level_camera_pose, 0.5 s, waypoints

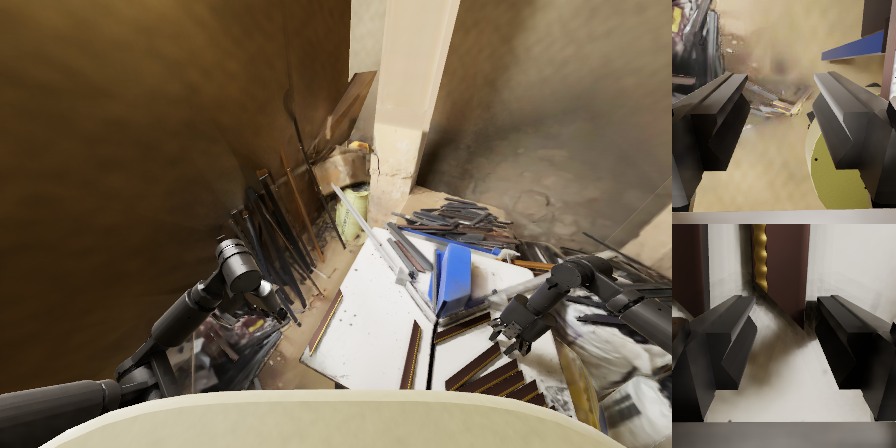R 539 732 337, 0 100 0, -47 0 88, 35. L -194 654 384, 7 99 16, 91 1 -42, 37. Base. Camera 840, 0 60 80, 100 -1 0
R635683334500600500453500588035 L452664346507599516591501458037 B500500500

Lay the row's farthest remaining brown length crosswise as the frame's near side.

R628683330501600501453500588039 L452664346507599516591501458039
